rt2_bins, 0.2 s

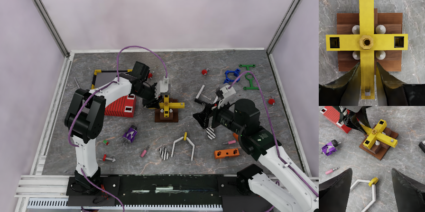R 235 -129 213, 70 64 -31, 57 -77 -28, 60. L 358 40 65, 1 -71 -70, -100 0 -1, 20. Camera -172 6 956, 50 3 -86, 1 -100 -3

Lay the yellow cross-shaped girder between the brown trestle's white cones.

0 128 128 128 128 128 128 73 128 128 128 128 128 128 234
